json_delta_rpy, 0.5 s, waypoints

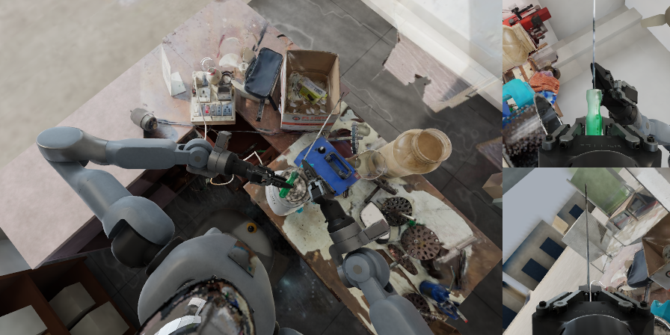R 396 21 396, 44 89 -15, 50 -38 -78, 4. L 331 14 353, 31 -94 11, -51 -7 86, 23. Camera 196 46 1000, 16 13 -98, 63 -78 0

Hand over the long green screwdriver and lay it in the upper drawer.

{"right": {"position": {"x": -2.4, "y": -3.1, "z": 0.6}, "rotation": {"roll": 0.1, "pitch": -0.1, "yaw": 0.2}, "grip": 0.23}, "left": {"position": {"x": -3.8, "y": 10.1, "z": -3.2}, "rotation": {"roll": 0.1, "pitch": 0.1, "yaw": -0.1}, "grip": 0.00}}
